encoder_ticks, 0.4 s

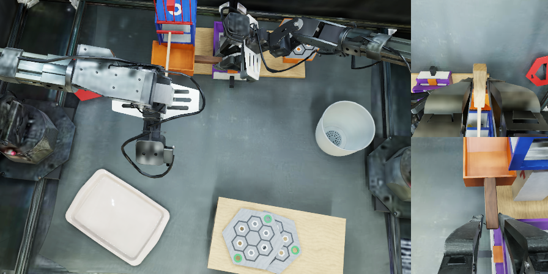R joints -34 17 14 -113 -32 91, 215 28 115, -6 77 -63, 100 7 -1, 15. L joints -2 -3 6 15 88 82, 51 127 223, 27 1 -96, -6 100 0, 13. Camera -225 24 916, 29 2 -96, 10 -99 1
1656,2239,2210,759,1684,3083,15,2022,2017,2117,2224,3044,2986,13

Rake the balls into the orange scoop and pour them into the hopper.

1656,2239,2210,759,1684,3083,0,2036,2040,2095,2226,3042,3001,0
